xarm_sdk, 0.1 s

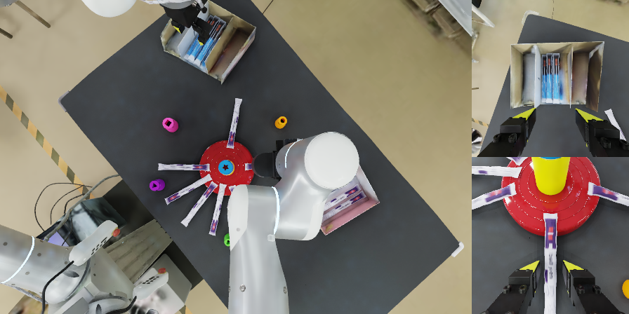R 699 -67 25, -13 10 -99, 61 79 0, 34. L 745 349 153, 0 0 -100, 33 -94 0, 59. Camera 601 -7 845, 3 4 -100, 77 -64 0
right.set_servo_cartesian([698.9, -67.2, 25.2, -180.0, -9.2, 142.6])
right.set_gripper_position(345)
left.set_servo_cartesian([745.1, 349.0, 152.7, 179.8, 0.0, 19.2])
left.set_gripper_position(591)

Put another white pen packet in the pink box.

right.set_servo_cartesian([698.1, -68.3, 17.4, -179.9, -8.7, 142.5])
right.set_gripper_position(269)
left.set_servo_cartesian([745.1, 348.8, 152.7, 179.9, 0.0, 19.2])
left.set_gripper_position(601)
